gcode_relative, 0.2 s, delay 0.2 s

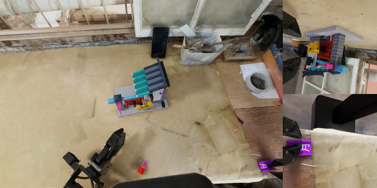R 104 -506 15, -4 49 -87, 100 6 -1, 14. L 282 78 81, 79 -61 -10, 17 5 98, 45. Camera 164 16 718, 40 -3 -91, -7 -100 0

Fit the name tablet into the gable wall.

T1 G91 G1 X0.7 Y0.1 Z0.5 A0.0 B-0.1 C0.0 S0.0
T2 G91 G1 X0.0 Y0.0 Z0.0 A0.0 B0.0 C0.0 S45.6
